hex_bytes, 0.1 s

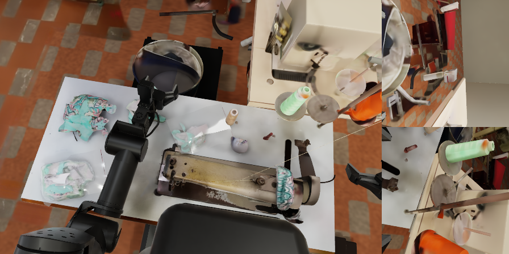R 503 680 113, -19 60 78, 98 2 22, 107. L -103 792 435, 30 25 92, 95 0 -31, 107. Camera 944, 0 95 30, 100 0 0

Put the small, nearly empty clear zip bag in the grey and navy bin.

8008008008008008000007EC8197F37D37AC82060F
